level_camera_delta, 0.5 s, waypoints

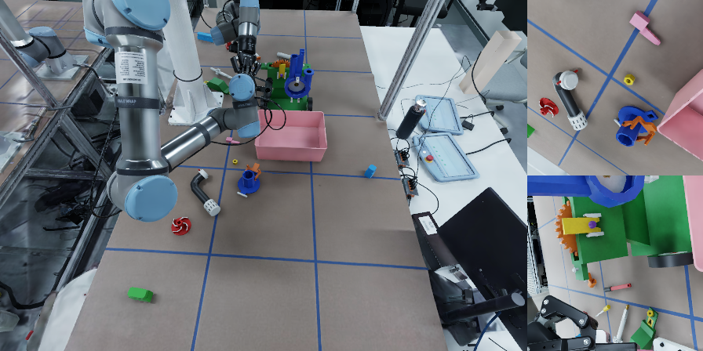R -71 687 932, -2 56 83, -19 81 -56, 65. L -78 703 967, -6 67 -74, 85 43 31, 27. Camera 1012, 0 82 57, 100 0 0

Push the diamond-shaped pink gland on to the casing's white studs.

R501499500500500500499 L612461635543536463473
